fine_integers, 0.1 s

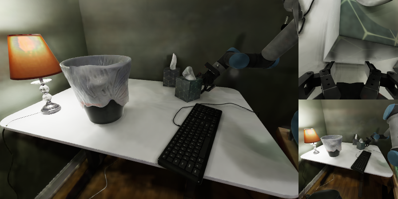R 506 -467 44, 55 30 -78, 80 -44 40, 58. Camera 367 424 389, 44 -78 -44, -88 -48 0
50644,-46718,4450,24068,16253,10275,5785

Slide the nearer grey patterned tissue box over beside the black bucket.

51971,-44659,4750,24002,16767,10243,5832
